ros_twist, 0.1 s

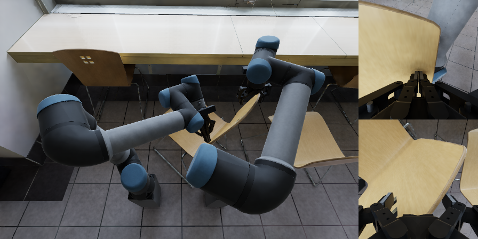R 316 -316 77, -16 -12 -98, 6 -99 12, 85. L 157 -98 -8, -67 -32 -67, -43 90 0, 1. Camera -192 48 684, 55 -1 -83, 0 -100 1

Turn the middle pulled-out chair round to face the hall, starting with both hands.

right_twist: {linear: {x: 0.040, y: -0.006, z: 0.002}, angular: {x: 0.02, y: -0.04, z: 0.14}}
right_gripper: {position: 0.085}
left_twist: {linear: {x: 0.010, y: -0.032, z: 0.013}, angular: {x: 0.00, y: 0.00, z: 0.00}}
left_gripper: {position: 0.000}
